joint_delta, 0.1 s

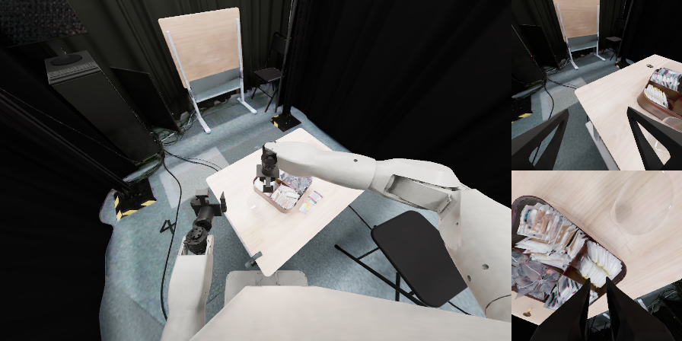R joints -64 -28 89 90 29 23 77, 544 8 129, 2 1 -100, 5 100 1, 24. L joints -30 3 3 -126 5 27 -1, 449 249 171, 93 1 -36, 2 -100 2, 89. Torso joints -380. Base. Camera 160 58 771, 57 0 -82, 0 -100 -1

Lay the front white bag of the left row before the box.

R514501508485512503487501 B500500501
